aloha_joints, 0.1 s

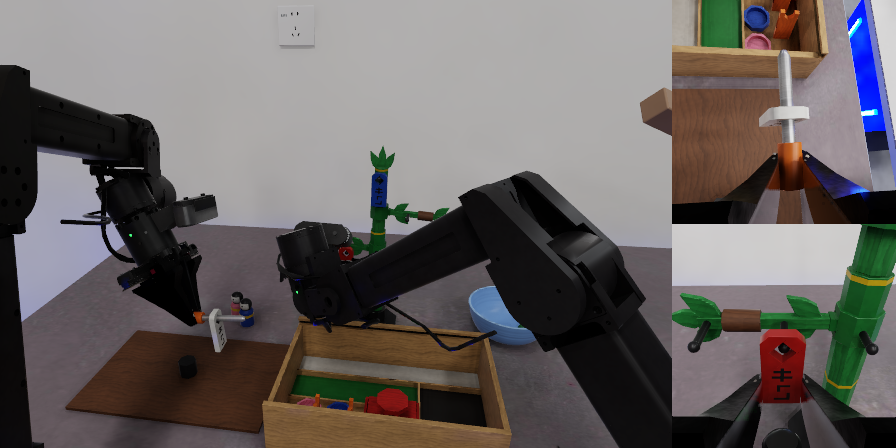R joints 51 133 96 13 53 19, 478 70 120, 96 -8 -28, -8 -100 2, 23. L joints 5 102 84 -87 29 97, 279 245 144, -20 -50 -84, -98 1 22, 13. Camera -195 -17 478, 92 14 -38, 15 -99 0
[0.089, 1.775, 1.474, -1.525, 0.508, 1.697, 0.15, 0.897, 2.328, 1.668, 0.235, 0.926, 0.337, 0.26]

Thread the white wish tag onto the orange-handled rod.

[0.089, 1.775, 1.474, -1.525, 0.508, 1.697, 0.00, 0.923, 2.303, 1.618, 0.251, 0.953, 0.361, 0.15]
